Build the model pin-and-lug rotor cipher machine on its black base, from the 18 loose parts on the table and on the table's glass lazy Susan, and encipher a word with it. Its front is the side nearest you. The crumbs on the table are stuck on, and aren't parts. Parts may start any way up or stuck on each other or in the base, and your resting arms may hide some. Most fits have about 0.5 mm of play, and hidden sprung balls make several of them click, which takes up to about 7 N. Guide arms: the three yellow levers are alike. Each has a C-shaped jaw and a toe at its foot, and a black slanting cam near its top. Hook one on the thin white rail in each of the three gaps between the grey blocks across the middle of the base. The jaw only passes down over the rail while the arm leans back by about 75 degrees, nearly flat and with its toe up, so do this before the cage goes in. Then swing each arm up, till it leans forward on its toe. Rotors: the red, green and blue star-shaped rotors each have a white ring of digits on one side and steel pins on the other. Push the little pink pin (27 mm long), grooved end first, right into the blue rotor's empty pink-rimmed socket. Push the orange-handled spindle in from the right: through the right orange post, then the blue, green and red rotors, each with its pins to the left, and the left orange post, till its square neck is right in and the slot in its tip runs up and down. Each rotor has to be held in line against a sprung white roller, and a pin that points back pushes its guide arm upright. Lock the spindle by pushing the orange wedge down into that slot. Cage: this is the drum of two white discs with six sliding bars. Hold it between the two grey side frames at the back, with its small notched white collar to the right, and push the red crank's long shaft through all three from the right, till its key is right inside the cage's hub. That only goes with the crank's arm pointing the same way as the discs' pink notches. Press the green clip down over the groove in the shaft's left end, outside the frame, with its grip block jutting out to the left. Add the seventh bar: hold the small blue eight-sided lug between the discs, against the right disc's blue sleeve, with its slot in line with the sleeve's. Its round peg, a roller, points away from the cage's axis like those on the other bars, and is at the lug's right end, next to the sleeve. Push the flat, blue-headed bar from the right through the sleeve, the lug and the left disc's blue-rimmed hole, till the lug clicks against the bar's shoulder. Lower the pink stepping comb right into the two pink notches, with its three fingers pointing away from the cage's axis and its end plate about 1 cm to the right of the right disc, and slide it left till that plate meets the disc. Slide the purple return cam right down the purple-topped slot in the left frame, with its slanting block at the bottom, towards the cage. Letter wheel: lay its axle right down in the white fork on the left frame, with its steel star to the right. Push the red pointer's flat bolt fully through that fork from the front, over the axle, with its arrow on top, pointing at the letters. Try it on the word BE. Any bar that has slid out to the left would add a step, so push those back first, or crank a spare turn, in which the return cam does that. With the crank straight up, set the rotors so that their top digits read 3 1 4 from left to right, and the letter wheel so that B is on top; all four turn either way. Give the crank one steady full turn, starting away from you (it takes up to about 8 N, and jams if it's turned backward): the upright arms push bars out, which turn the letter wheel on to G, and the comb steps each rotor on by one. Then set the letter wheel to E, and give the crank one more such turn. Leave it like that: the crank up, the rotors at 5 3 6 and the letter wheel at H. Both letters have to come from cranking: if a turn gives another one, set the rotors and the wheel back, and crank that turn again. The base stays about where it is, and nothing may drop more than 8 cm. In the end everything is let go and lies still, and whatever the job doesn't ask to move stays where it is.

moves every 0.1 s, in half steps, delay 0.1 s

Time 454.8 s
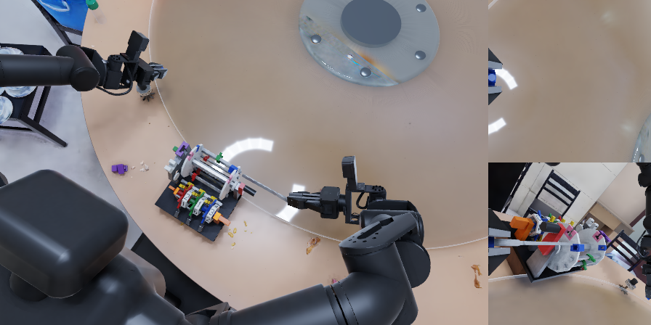C573 R535710290408536512536569563012e555622242 L431732407549573548572497430018e351640336

L537462458482528496490
L540464455483530498490
L546466449485530497490
L546470449485526497490
L534478462487518497490
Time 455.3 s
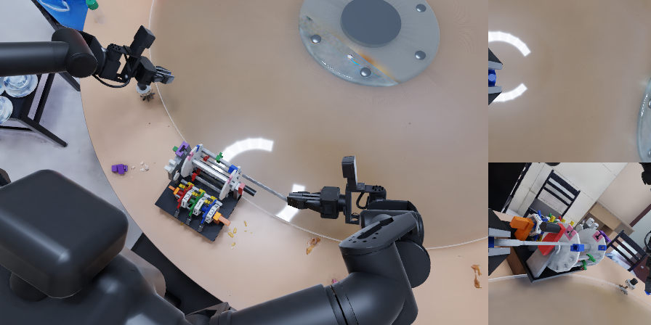C573 R535710290408536512536569563012e555622242 L440725395559577524554485417018e352636337

L536478461489518497490
L540480450487522497490
L541480449487522497490
L542480451489520497490
L545480447487520497490
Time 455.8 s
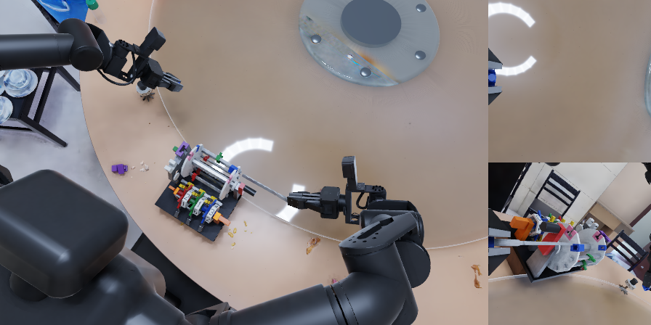C573 R535710290408536512536569563012e555622242 L449720384564577505539474412018e356633340

L546480445487520497490
L544478446488520499490
L543480444488522499490
L546480445487520497490
L544484446487520497490
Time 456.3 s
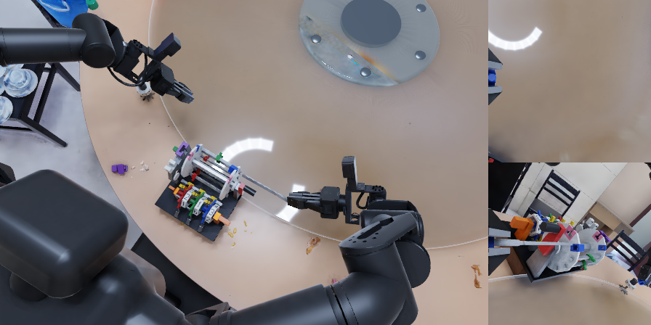C573 R535710290408536512536569563012e555622242 L461715369564575485522463410018e362631342

L543484444487520497490
L542484447489520497490
L542486447487520497490
L541486445488520499490
L541486445488520499490
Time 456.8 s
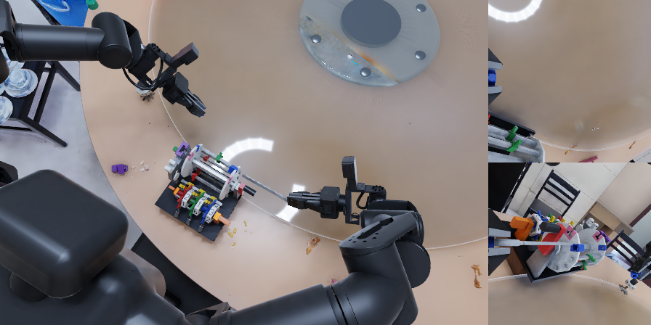C573 R535710290408536512536569563012e555622242 L472711355561571465505453412018e372631345

L541486445487522497490
L540488443486522498490
L536492448487520497490
L536494448486522498490
L539494444486524498490
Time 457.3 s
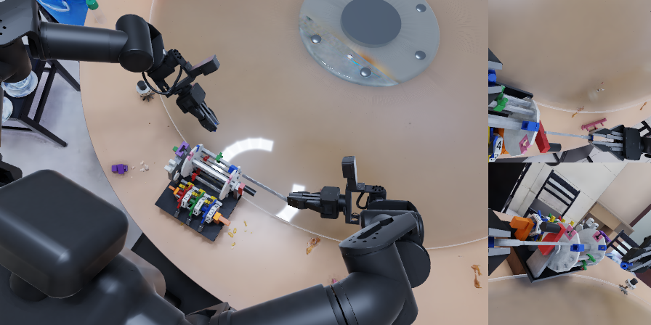C573 R535710290408536512536569563012e555622242 L482707341554564445487442420018e384631347

L531496455488518499490
L524500459488518499490
L521500462487520497490
L520502460490518498490
L511504478494510501490
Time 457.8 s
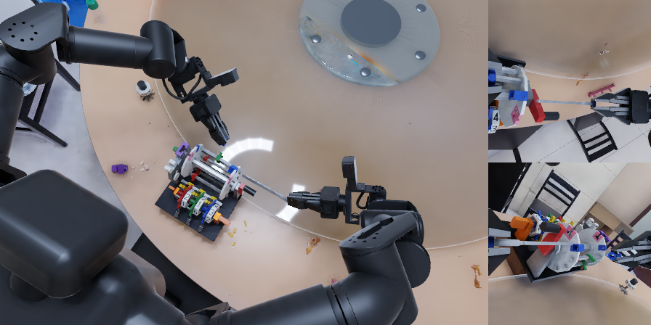C573 R535710290408536512536569563012e555622242 L489706330544556430472435430018e395633346

L508504480494508501490
L506506481496508500490
L505506479496508500490
L505504484496506500490
L504504487496506500490
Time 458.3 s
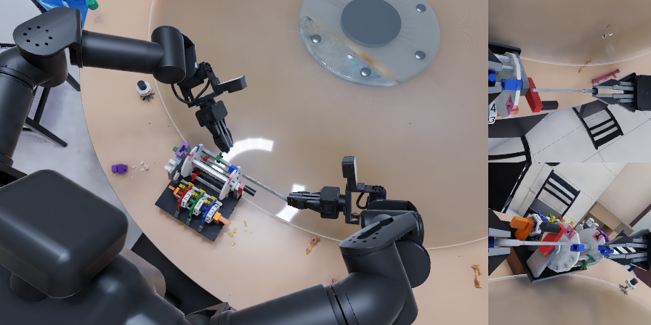C573 R535710290408536512536569563012e555622242 L491706325540552424467431435018e401634346

L503506487497506499490
L503506489498504501490
L503504487496504502490
L502504490
L498504496
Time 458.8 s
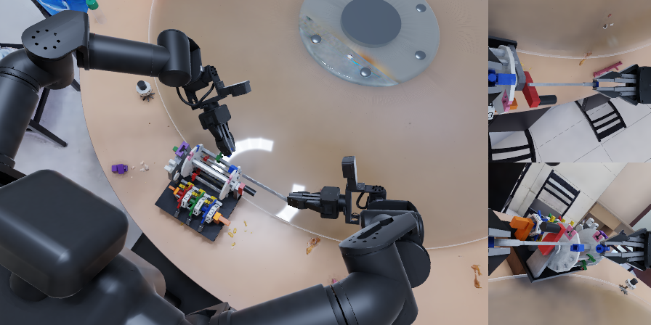C573 R535710290408536512536569563012e555622242 L492706322537551422465430438018e403635345

L497504499
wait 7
L497506495
L497510490
L497514486498502501490
L497514486
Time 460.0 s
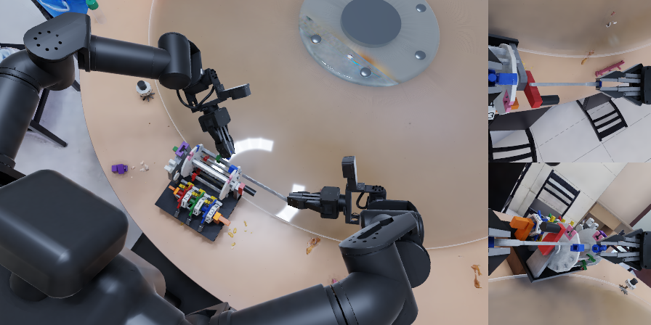C573 R535710290408536512536569563012e555622242 L492708321536550422465430438018e403636345

L497514486
L497514486
L498512488
L496512488
L497510490
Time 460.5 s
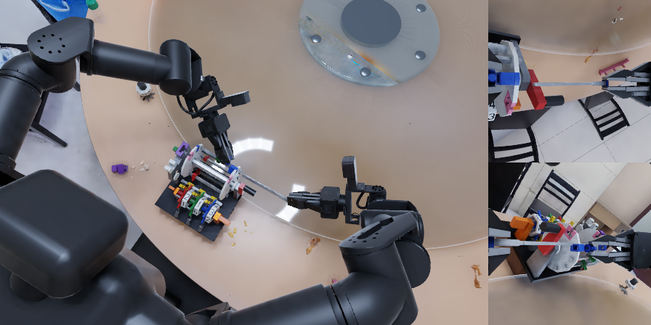C573 R535710290408536512536569563012e555622242 L491711317536550421464429439018e403638345

L497510490
L498506492
L502504495
L505500497
L509500495
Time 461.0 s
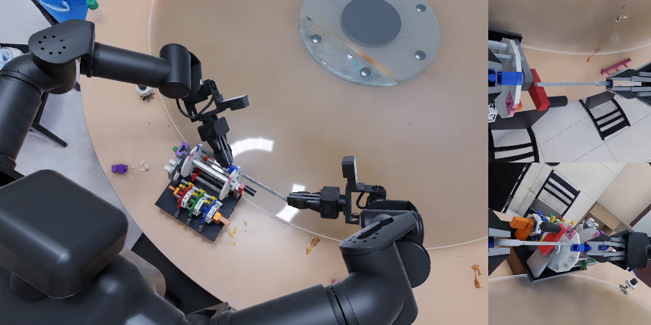C573 R535710290408536512536569563012e555622242 L491712316536550421464429439018e403639345

L511500494
L507500496
L504498500
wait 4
R496504502
R493508504
R491510505
